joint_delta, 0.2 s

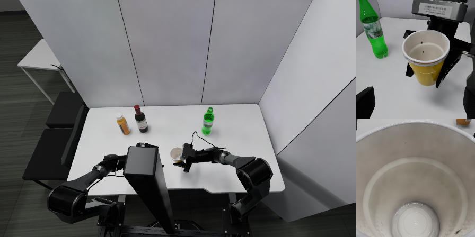R joints 32 94 -37 -84 -38 47, 235 -14 145, 15 81 -57, 98 -17 2, 53. L joints -17 73 -25 83 -49 -46, 217 74 213, 30 -86 -40, -95 -30 -6, 93. Camera -171 -41 1096, 57 2 -82, 0 -100 -2

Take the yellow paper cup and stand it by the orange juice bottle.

R504506474457482533499 L521538471543448484499
